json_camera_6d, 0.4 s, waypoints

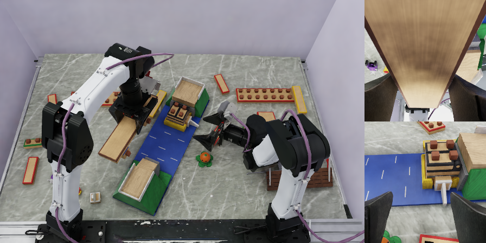R 65 21 1029, -89 -35 29, 45 -75 49, 78. L -162 12 941, 0 60 80, 90 34 -26, 64. Camera 974, 3 -52 -85
{"right": {"position": [0.065, 0.021, 1.029], "rotation": [-0.043, -0.564, -0.825, 0.455, -0.746, 0.486], "gripper": 0.078}, "left": {"position": [-0.162, 0.012, 0.941], "rotation": [0.430, -0.719, 0.546, 0.903, 0.344, -0.257], "gripper": 0.064}}

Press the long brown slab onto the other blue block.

{"right": {"position": [0.064, 0.021, 1.029], "rotation": [-0.044, -0.563, -0.826, 0.455, -0.747, 0.485], "gripper": 0.078}, "left": {"position": [-0.218, 0.006, 0.979], "rotation": [0.489, -0.751, 0.445, 0.872, 0.425, -0.242], "gripper": 0.023}}
